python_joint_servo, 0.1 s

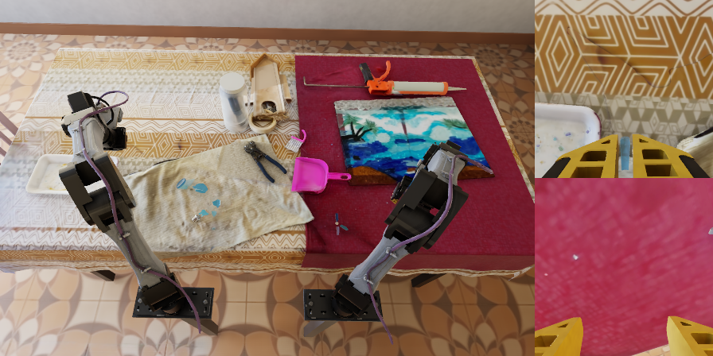R joints -37 112 83 -63 0 -9, 281 -442 67, -3 3 -100, -47 -88 -1, 51. L joints 29 121 102 -47 8 24, 453 451 117, 43 6 -90, 6 -100 -4, 4. Camera -148 -16 955, 50 0 -87, 1 -100 1
right.servo_j([-0.648, 1.957, 1.446, -1.103, -0.008, -0.160])
right.gripper.move(0.051)
left.servo_j([0.505, 2.105, 1.786, -0.827, 0.147, 0.419])
left.gripper.move(0.004)

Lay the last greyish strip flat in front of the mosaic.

right.servo_j([-0.753, 2.235, 1.837, -1.367, 0.026, -0.130])
right.gripper.move(0.052)
left.servo_j([0.350, 2.018, 1.701, -0.819, 0.208, 0.538])
left.gripper.move(0.000)
